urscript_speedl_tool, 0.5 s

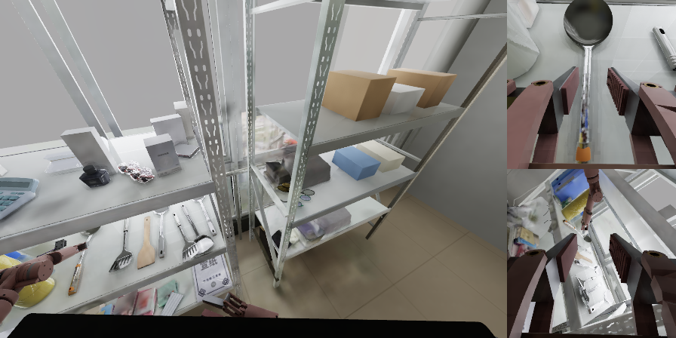R -125 586 143, -96 3 29, 13 -85 52, 37. L -784 752 404, -30 69 66, 91 0 41, 33. Base. Camera 811, 0 61 79, 100 0 0

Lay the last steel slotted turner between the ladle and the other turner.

speedl(in_tool([0.000, 0.000, 0.000, 0.00, 0.00, 0.00]), a=5) # right
rq_move(134) # right
speedl(in_tool([0.021, -0.001, -0.029, 0.00, 0.00, 0.00]), a=5) # left
rq_move(148) # left
set_base([0.000, 0.000, 0.000])
